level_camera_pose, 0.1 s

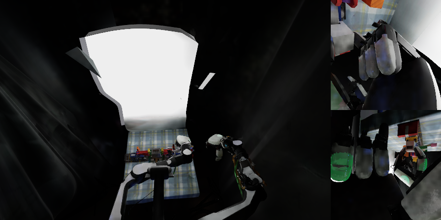R 298 1100 524, -56 73 -39, 40 -18 -90, 90, tips 47 137 67, 57 19 76, 27 85 -6, 44 78 -15, 57 75 -29. L 93 1111 548, 36 93 0, -4 1 100, 28, tips 38 -99 72, 42 -48 78, 19 -77 4, 34 -75 -9, 48 -74 -22. Camera 1183, -2 77 64, 100 3 0
R575775381444573461540482410090t500500500i500500500m500500500r500500500l500500500 L523778387536593500496501600028t500500500i500500500m500500500r500500500l500500500

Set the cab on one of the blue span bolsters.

R575775381444573461540482410095t500499500 L520778387535594501496501600014
